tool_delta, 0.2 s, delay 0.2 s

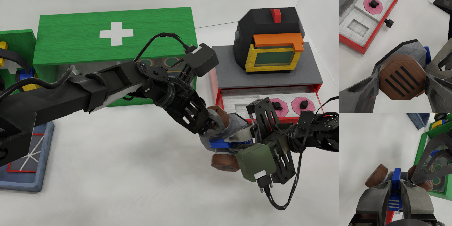R 123 637 351, -60 73 33, -37 -62 69, 13. L 83 622 394, 68 73 8, 44 -33 -83, 56. Camera 826, 0 83 55, 100 0 0

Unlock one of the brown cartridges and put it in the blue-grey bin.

R494488502503499503487 L499508514500500495459
